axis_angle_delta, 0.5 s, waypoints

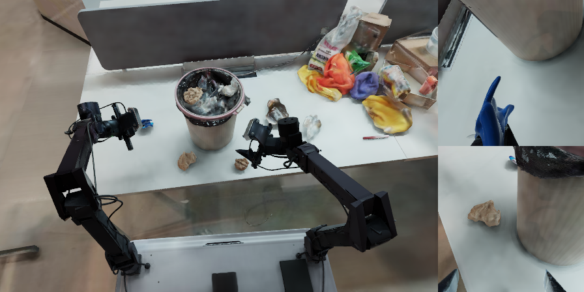R 329 -91 192, 41 79 -46, 89 -46 0, 62. L 447 269 188, 52 -67 -53, -85 -30 -44, 10. Camera -158 13 957, 54 -2 -84, -7 -100 -1

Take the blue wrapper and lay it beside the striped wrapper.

right position: -1.2 -1.6 -4.6; rotation: -0.39 0.35 -0.85 18.3; gripper: 7.4
left position: 3.3 6.8 -5.9; rotation: 0.77 -0.17 0.61 16.1; gripper: 0.0
